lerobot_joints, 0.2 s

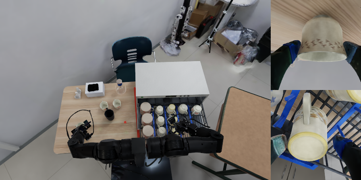R joints 1 87 -43 115 65 -3 -52, 144 -270 126, 1 0 -100, 54 -84 0, 72. L joints -25 -62 68 55 72 -16 -9, 260 443 45, 40 31 -86, -61 79 0, 67. Camera -129 16 1263, 50 -2 -87, -7 -100 -2
{"right_j1.pos": 0.6, "right_j2.pos": 86.5, "right_j3.pos": -43.4, "right_j4.pos": 114.5, "right_j5.pos": 65.4, "right_j6.pos": -2.8, "right_j7.pos": -51.9, "right_grip.pos": 79, "left_j1.pos": -25.5, "left_j2.pos": -61.7, "left_j3.pos": 68.0, "left_j4.pos": 54.9, "left_j5.pos": 72.1, "left_j6.pos": -15.8, "left_j7.pos": -9.2, "left_grip.pos": 73}

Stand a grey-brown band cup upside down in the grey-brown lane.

{"right_j1.pos": 0.4, "right_j2.pos": 87.0, "right_j3.pos": -43.4, "right_j4.pos": 114.9, "right_j5.pos": 65.5, "right_j6.pos": -2.9, "right_j7.pos": -51.1, "right_grip.pos": 80, "left_j1.pos": -25.5, "left_j2.pos": -61.7, "left_j3.pos": 68.0, "left_j4.pos": 54.9, "left_j5.pos": 72.0, "left_j6.pos": -15.8, "left_j7.pos": -9.2, "left_grip.pos": 28}
